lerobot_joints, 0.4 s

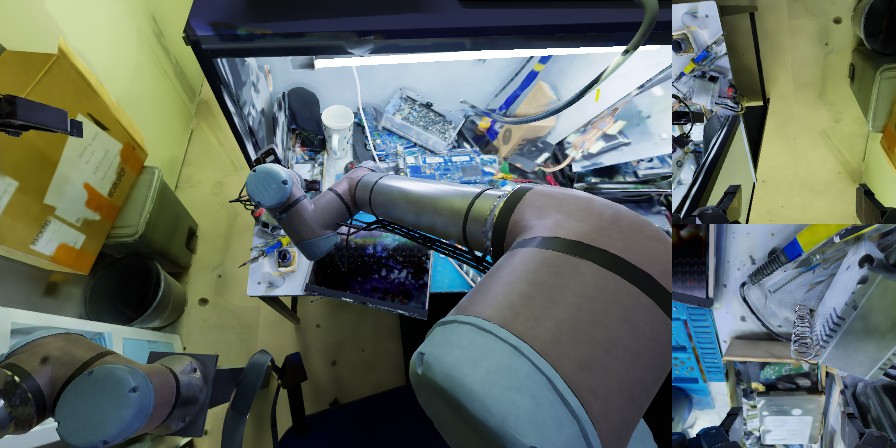R joints 134 -54 95 -156 -111 38, 509 154 75, 54 1 -84, -4 100 -1, 78. L joints 72 -127 111 -102 -82 -14, 366 448 433, 49 -2 -87, 2 100 -1, 88. Camera 81 14 748, 42 4 -90, 5 -100 -2
{"right_j1.pos": 134.1, "right_j2.pos": -53.8, "right_j3.pos": 94.8, "right_j4.pos": -156.2, "right_j5.pos": -111.1, "right_j6.pos": 37.8, "right_grip.pos": 89, "left_j1.pos": 72.3, "left_j2.pos": -127.2, "left_j3.pos": 111.1, "left_j4.pos": -101.5, "left_j5.pos": -82.2, "left_j6.pos": -14.2, "left_grip.pos": 100}

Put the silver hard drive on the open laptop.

{"right_j1.pos": 132.7, "right_j2.pos": -50.3, "right_j3.pos": 94.4, "right_j4.pos": -160.0, "right_j5.pos": -109.7, "right_j6.pos": 35.8, "right_grip.pos": 89, "left_j1.pos": 72.3, "left_j2.pos": -127.2, "left_j3.pos": 111.1, "left_j4.pos": -101.5, "left_j5.pos": -82.2, "left_j6.pos": -14.2, "left_grip.pos": 100}
